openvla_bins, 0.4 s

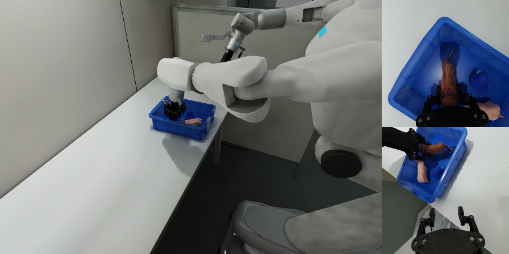R 109 -208 965, -44 88 17, -18 -27 95, 47. L -69 -51 918, -11 47 88, 96 -17 21, 32. Camera 586, 0 -78 -62

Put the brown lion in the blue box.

128 128 128 128 128 128 170 127 128 128 128 127 128 1
